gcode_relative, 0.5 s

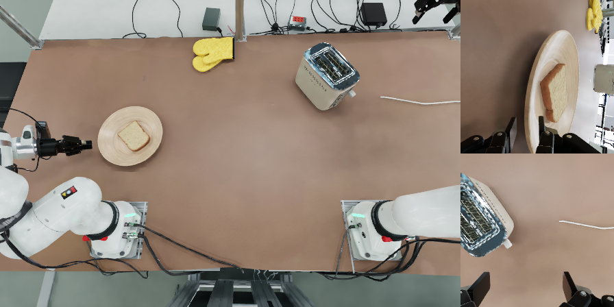R 574 -580 424, -6 -3 -100, -5 -100 3, 88. L 317 687 64, 27 -81 -53, 21 -48 85, 31. Camera -23 27 935, 32 3 -95, 0 -100 -3

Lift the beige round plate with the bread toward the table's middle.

T1 G91 G1 X0.0 Y0.0 Z0.0 A0.0 B0.0 C0.0 S88.6
T2 G91 G1 X-0.5 Y-0.5 Z-1.2 A-0.3 B0.1 C0.3 S30.9
